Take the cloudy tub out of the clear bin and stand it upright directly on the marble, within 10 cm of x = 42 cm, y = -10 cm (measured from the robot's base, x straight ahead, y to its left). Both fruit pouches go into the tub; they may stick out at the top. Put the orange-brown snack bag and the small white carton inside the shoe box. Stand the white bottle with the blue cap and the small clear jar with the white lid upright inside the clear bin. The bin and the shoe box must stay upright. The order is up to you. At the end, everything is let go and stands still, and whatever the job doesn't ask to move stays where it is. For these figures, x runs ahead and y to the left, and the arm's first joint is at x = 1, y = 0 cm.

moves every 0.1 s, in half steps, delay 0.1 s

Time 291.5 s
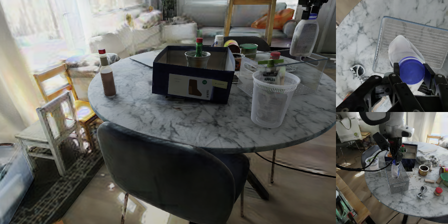C530 R619528440502600499409501458039e643421330

R497578512
R495578512
R495572514
R495572514
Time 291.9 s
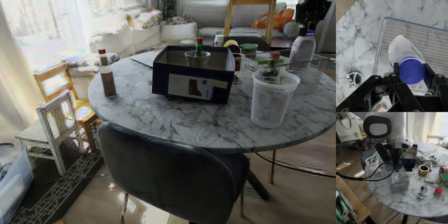C530 R620541440502600499409501458039e641423336

R495564512
R497556512
R495546512
R495538512
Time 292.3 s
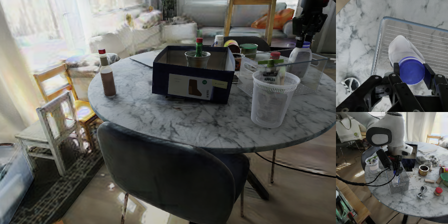C530 R620550441502600499409501458039e639424340

R496532510
R496524510
R496520510
R496520510
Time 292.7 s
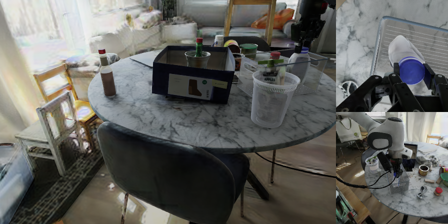C530 R620554441502600499409501458039e638425343

R496520510
R496520510
R496520510
R496514510502500504522
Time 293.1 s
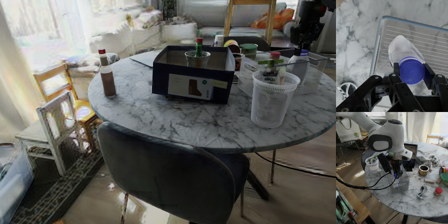C530 R620556441501600499409501458039e638426344

R494510510502500504522
R496506510504500502522
R496504510504498502517
R497504510504498502508
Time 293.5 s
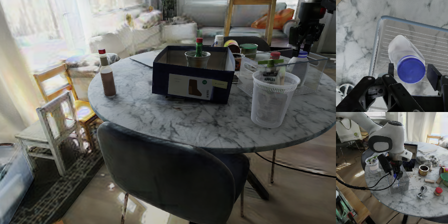C530 R620557441501600499409500458058e638426344

R498506508
R498506506
R500506504
R500506502
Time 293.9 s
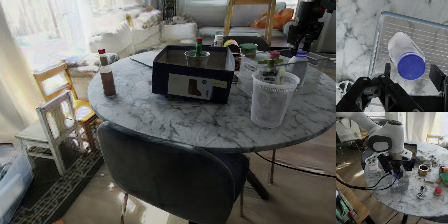C530 R619557442500600500409500458062e637426344

R500506500
hold
hold
hold
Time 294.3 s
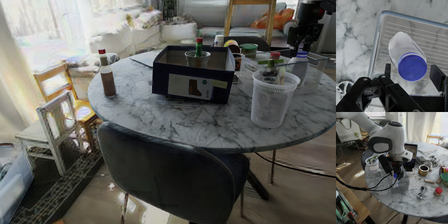C530 R619558442500600500409500458062e637426345

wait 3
R498456492
R495412484
R490408453498512500500
R486416421494524498500
R489440407492530496500
